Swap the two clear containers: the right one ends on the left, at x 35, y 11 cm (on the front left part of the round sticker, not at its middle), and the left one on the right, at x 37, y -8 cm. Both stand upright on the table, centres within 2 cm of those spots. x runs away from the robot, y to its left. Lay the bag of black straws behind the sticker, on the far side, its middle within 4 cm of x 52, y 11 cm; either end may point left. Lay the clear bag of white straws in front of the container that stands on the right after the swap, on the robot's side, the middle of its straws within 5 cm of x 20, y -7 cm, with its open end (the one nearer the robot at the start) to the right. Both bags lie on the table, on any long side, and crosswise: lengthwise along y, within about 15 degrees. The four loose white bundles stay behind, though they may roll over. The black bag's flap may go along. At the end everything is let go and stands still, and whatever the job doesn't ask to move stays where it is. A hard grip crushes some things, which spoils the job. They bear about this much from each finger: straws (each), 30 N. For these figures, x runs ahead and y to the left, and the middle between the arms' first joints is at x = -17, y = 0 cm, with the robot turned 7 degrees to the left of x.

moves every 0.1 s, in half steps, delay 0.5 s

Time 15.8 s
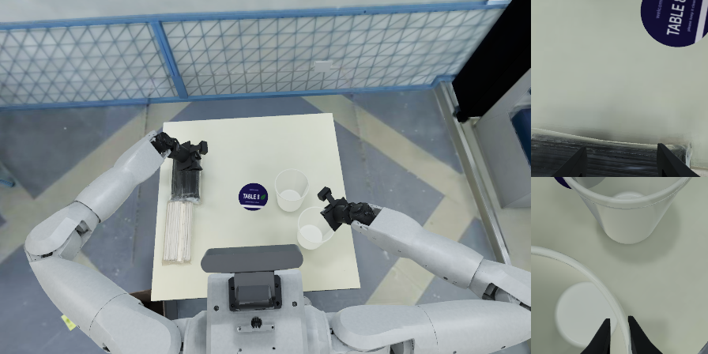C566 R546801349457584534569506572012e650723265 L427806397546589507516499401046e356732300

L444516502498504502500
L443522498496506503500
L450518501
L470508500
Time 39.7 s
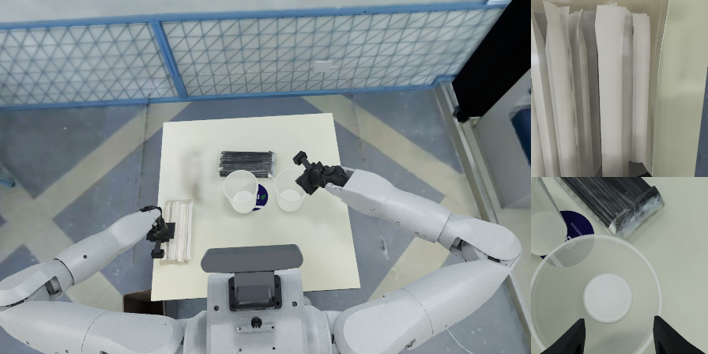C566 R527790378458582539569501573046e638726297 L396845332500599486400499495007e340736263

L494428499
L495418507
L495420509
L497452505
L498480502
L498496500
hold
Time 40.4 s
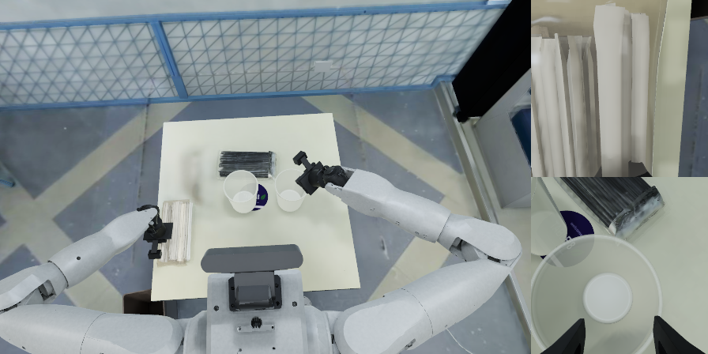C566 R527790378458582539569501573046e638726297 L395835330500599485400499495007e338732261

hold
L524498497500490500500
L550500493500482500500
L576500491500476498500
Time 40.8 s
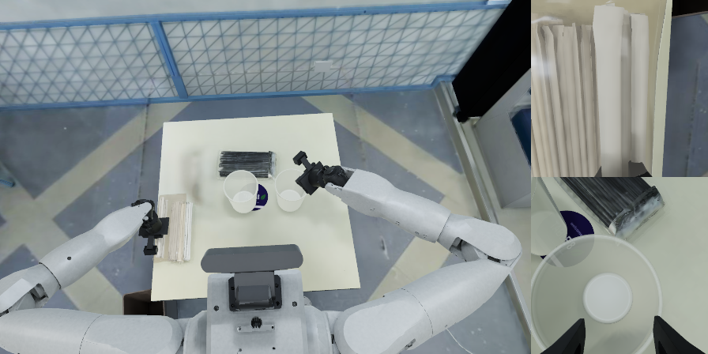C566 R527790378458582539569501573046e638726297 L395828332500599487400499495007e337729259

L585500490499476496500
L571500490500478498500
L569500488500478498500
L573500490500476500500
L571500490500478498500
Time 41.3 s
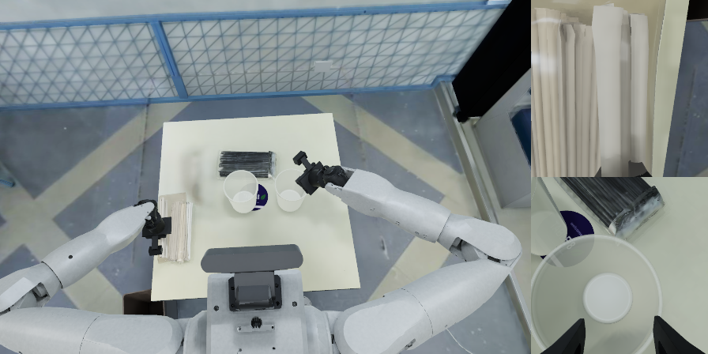C566 R527790378458582539569501573046e638726297 L401828331501599487401498483007e338730261

L575500489500478498500
L575502487500474500500
L571500490500476500500e521540521
L575500489500478498500e525544521
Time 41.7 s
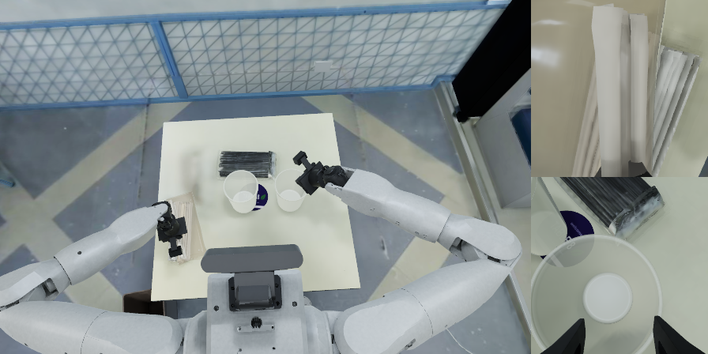C566 R527790378458582539569501573046e638726297 L415828329503599487406498466007e340735266

L578504483497476496500
L572506478496478499500
L575502485498478498500
L577502489500476498500
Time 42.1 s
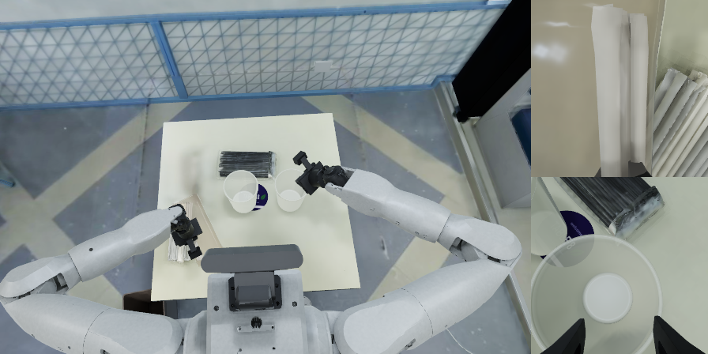C566 R527790378458582539569501573046e638726297 L430827328505599489414499448006e344741272

L573500490500478498500
L576502493500478498500
L576502497500476498500
L579504499500476498500
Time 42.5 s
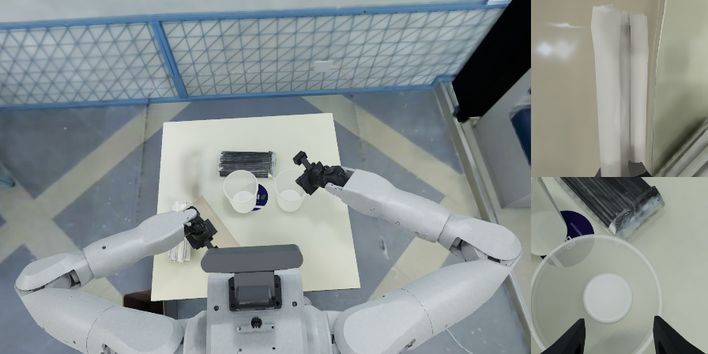C566 R527790378458582539569501573046e638726297 L442828326507599489423498436006e349748276

L579506501500478498500e552556525
L577508505500478500500e556558524
L579512503500476500500
L581512501498476498500
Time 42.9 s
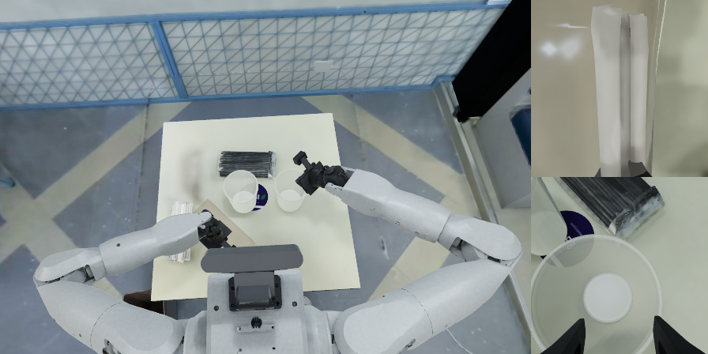C566 R527790378458582539569501573046e638726297 L456829325509599491436499424006e356755282

L581510505500476498500
L579510505500476500500
L580508507500478500500e572558510
L580508509502480498500e575560503
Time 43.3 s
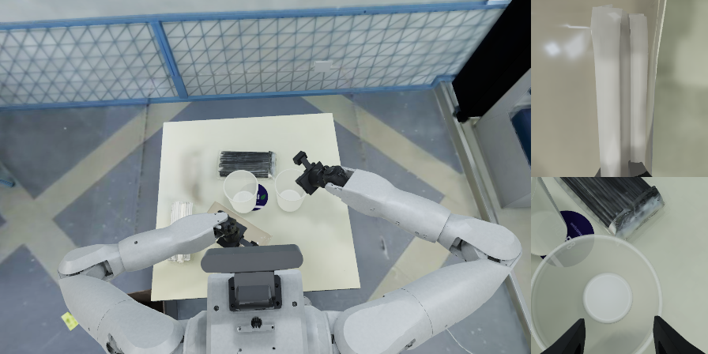C566 R527790378458582539569501573046e638726297 L473830325511599493452499413006e367766288

L583516502500478498500
L580522497496482499500
L585526502498480498500e623612426
L595530499496478499500e635604426
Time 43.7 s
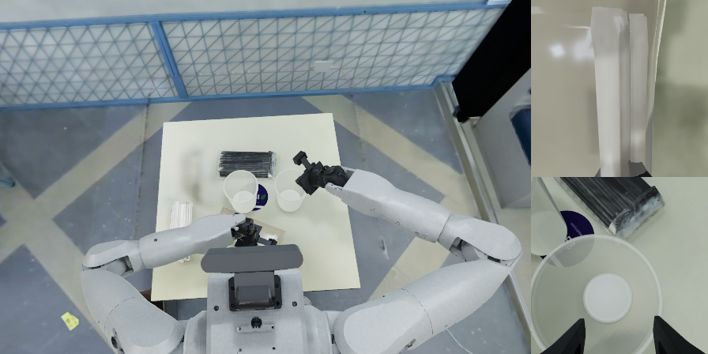C566 R527790378458582539569501573046e638726297 L486831327512599494465499406006e378775291

L602534496496480499500e640592432
L598534496495482497500e631572443
L587528498495486497500e611552454
L562520497498492498500e578532469
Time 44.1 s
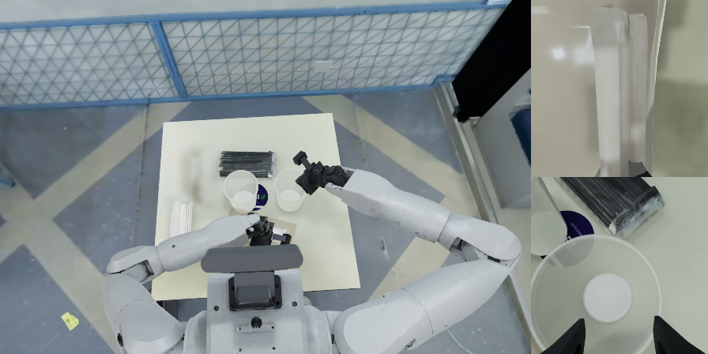C566 R527790378458582539569501573046e638726297 L499834330512599498476501403006e396790286

L542518496498496498500
L522520501498496500500
L515518508
L513514508502496500500e533514473
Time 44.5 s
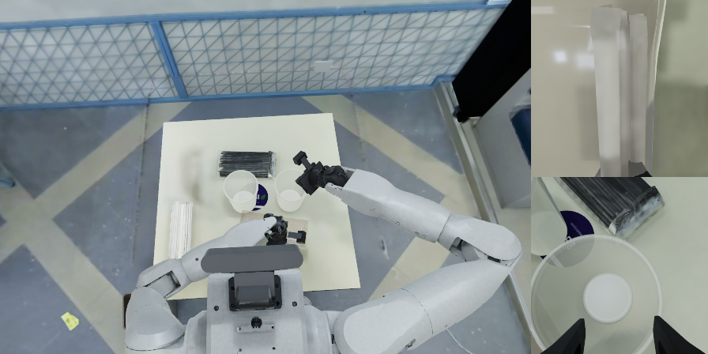C566 R527790378458582539569501573046e638726297 L512839331513599498486500401006e411800278

L515510506e538516466
L513508494
L510514486
L503514495
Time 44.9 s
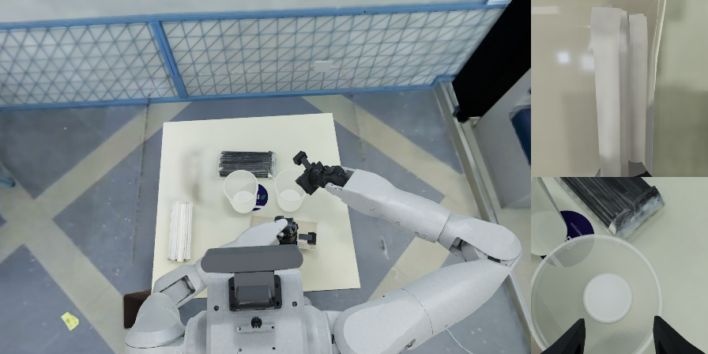C566 R527790378458582539569501573046e638726297 L519843331513599497488498401006e422804273

L500516498e526512466
L500514500e529514462
L505510493
L508508485
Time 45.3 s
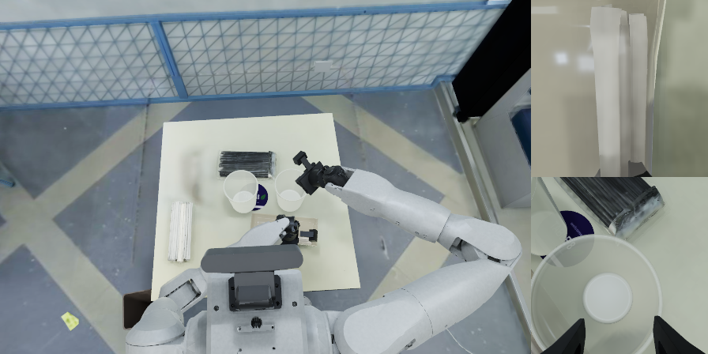C566 R527790378458582539569501573046e638726297 L521844331514599498489500401006e426806270

L501506492
L499504496
L499504496
L499504496
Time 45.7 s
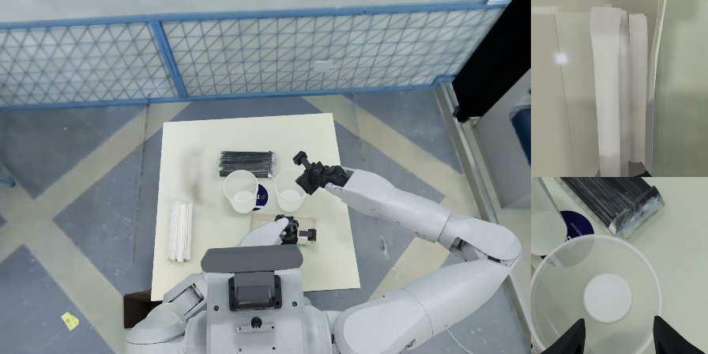C566 R527790378458582539569501573046e638726297 L520845333514599500490501401006e429808266

L499504496
L499504496
L499504496
L500502498
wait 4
L500502498500498500529
L500502498500498500529
L500498500500500500518
L499496508
L499498508
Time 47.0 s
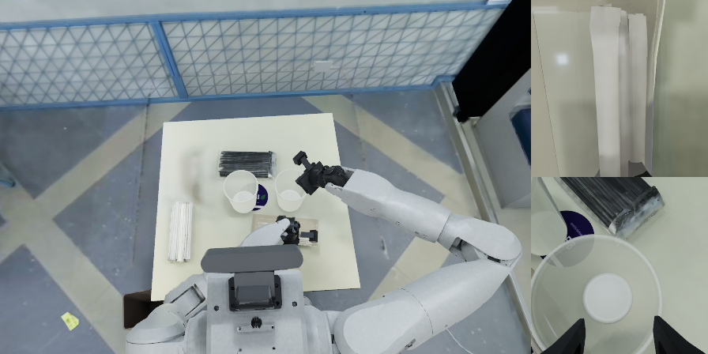C566 R527790378458582539569501573046e638726297 L521845332514599499490500401006e430808266

L499498506
L499498504
L501476504501498492500
L500454502500498484500
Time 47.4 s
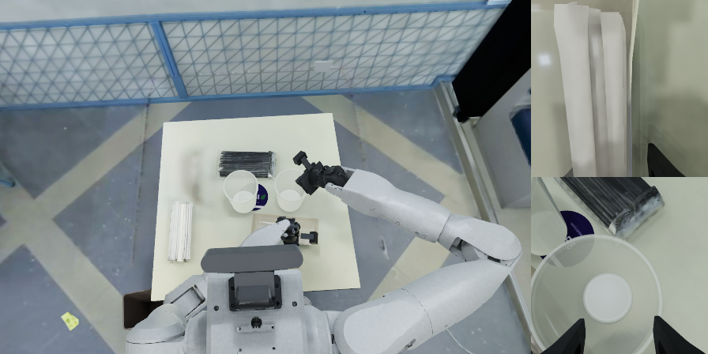C566 R527790378458582539569501573046e638726297 L521846331514599497489499401034e430808265

L498428500497500478500
L496416499497502476500e499506478
L488408498497504476500e494502485
L483408494497504478500
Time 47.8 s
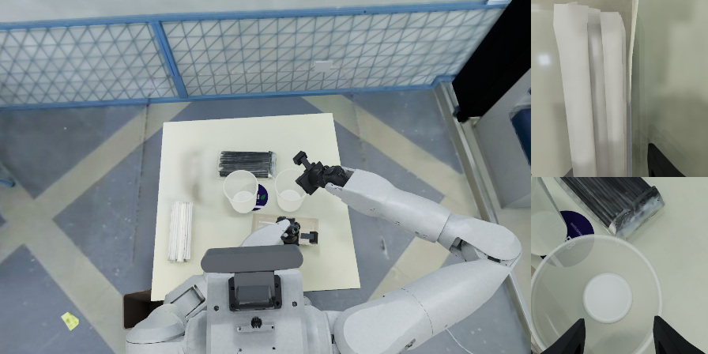C566 R527790378458582539569501573046e638726297 L521846331514599498490499401034e429808265

L480408491497508482500
L471410498500506486500
L471420506503504490500
L471432508501504494500e434470560
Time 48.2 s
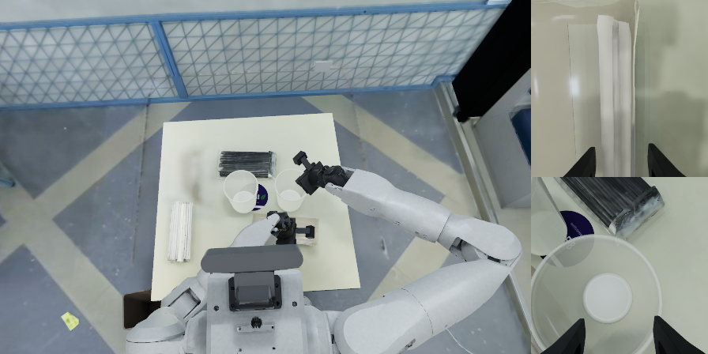C566 R527790378458582539569501573046e638726297 L518830333530595497491499400034e427808264

L483462506e461480538
L494484503
L502494500
L505498493
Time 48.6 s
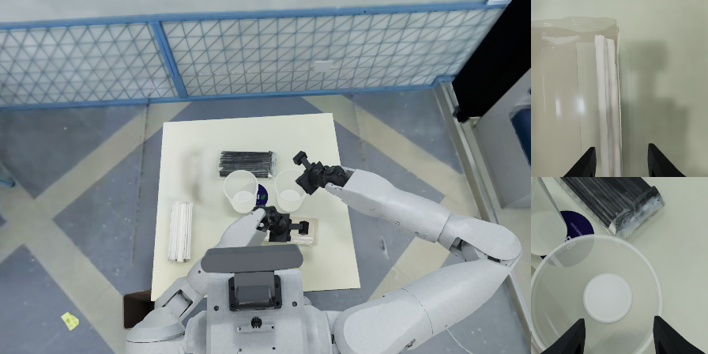C566 R527790378458582539569501573046e638726297 L515814331540591492486498401034e421806266

L505496495
L503496495
L504498497
hold
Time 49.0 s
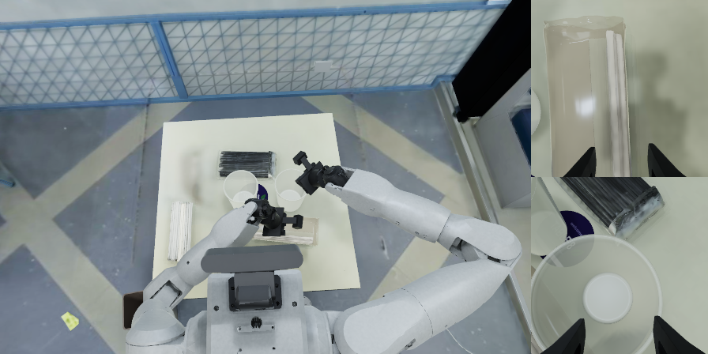C566 R527790378458582539569501573046e638726297 L512809333541591493485499401034e415803273

hold
hold
hold
hold
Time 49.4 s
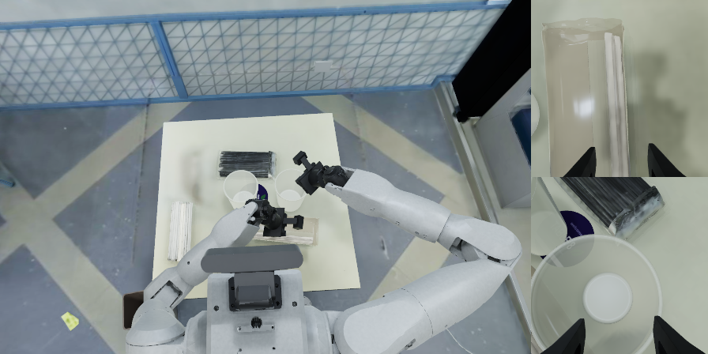C566 R527790378458582539569501573046e638726297 L512809332541591493485499401034e415803272

hold
hold
hold
hold
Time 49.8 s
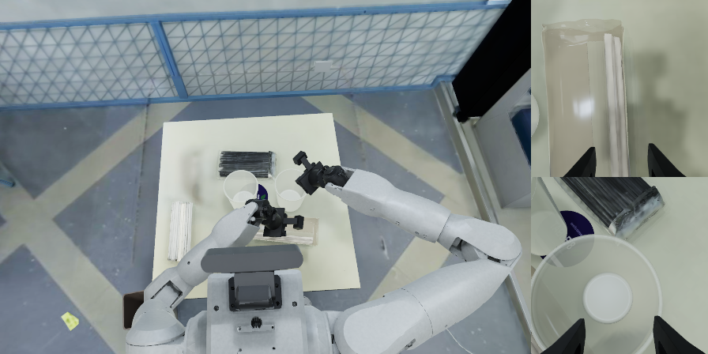C566 R527790378458582539569501573046e638726297 L512809332541591493485499401034e415803272

hold
hold
hold
hold
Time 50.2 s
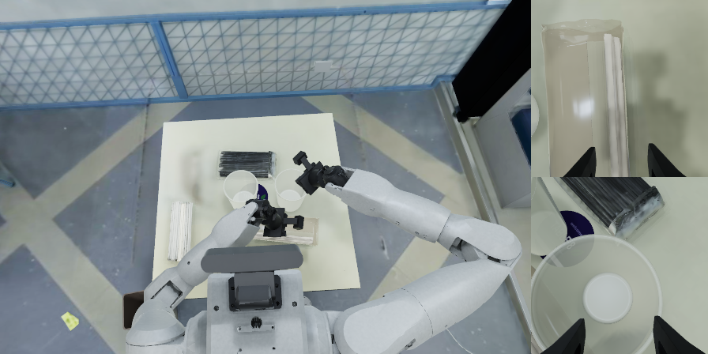C566 R527790378458582539569501573046e638726297 L513809332541591493485499401034e415803272

hold
hold
hold
hold
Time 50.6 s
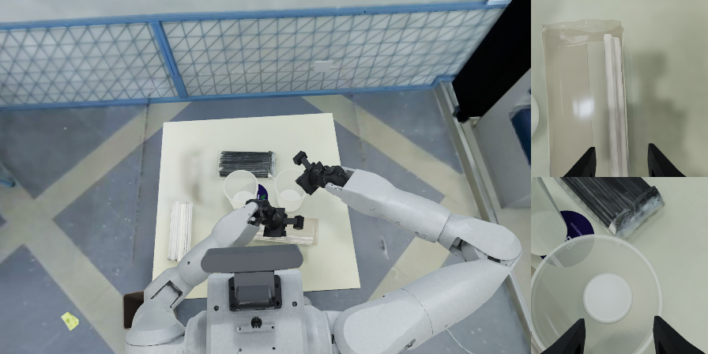C566 R527790378458582539569501573046e638726297 L513809332541591493485499401034e415803272

done
